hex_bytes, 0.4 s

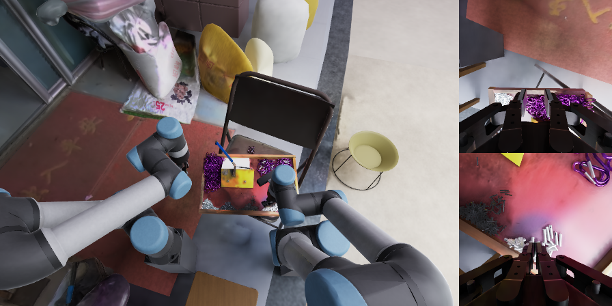R 170 1021 354, 0 100 0, 85 0 53, 4. L -205 890 462, 0 100 0, 1 0 100, 26. Camera 1062, -2 86 52, 100 2 0

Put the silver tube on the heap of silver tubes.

7FB807830800800800FFA800800800800800800B21
